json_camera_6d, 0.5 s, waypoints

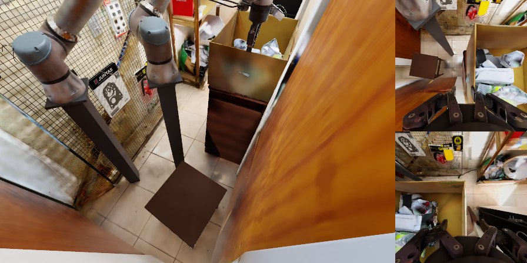R 393 -792 1077, -10 55 83, 42 -73 53, 88. L 242 -387 801, 0 58 81, 43 -74 53, 44. Camera 746, 0 -58 -81
{"right": {"position": [0.393, -0.792, 1.077], "rotation": [-0.901, -0.405, 0.156, 0.422, -0.734, 0.532], "gripper": 0.088}, "left": {"position": [0.242, -0.387, 0.801], "rotation": [-0.903, -0.350, 0.247, 0.429, -0.735, 0.525], "gripper": 0.044}}

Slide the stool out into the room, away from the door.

{"right": {"position": [0.393, -0.792, 1.078], "rotation": [-0.901, -0.405, 0.155, 0.422, -0.733, 0.533], "gripper": 0.088}, "left": {"position": [0.234, -0.164, 0.858], "rotation": [-0.906, -0.370, 0.204, 0.422, -0.760, 0.494], "gripper": 0.043}}
